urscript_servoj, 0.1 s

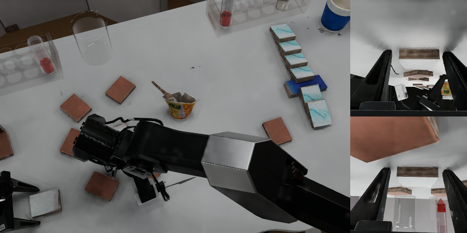R joints 53 160 -139 47 -22 -136, 386 76 13, 53 5 -85, -9 100 0, 59. L joints 5 130 -68 36 -31 -78, 323 279 13, -5 -53 -85, 100 -8 -1, 60. Camera 78 73 741, 42 -14 -90, -32 -95 0
servoj([0.9280, 2.7956, -2.4182, 0.8227, -0.3768, -2.3780]) # right
rq_move(94) # right
servoj([0.0927, 2.2684, -1.1823, 0.6279, -0.5432, -1.3589]) # left
rq_move(92) # left

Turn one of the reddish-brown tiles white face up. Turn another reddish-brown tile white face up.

servoj([0.9325, 2.7992, -2.4362, 0.8349, -0.3801, -2.3766]) # right
rq_move(90) # right
servoj([0.0923, 2.2684, -1.1823, 0.6261, -0.5430, -1.3589]) # left
rq_move(90) # left
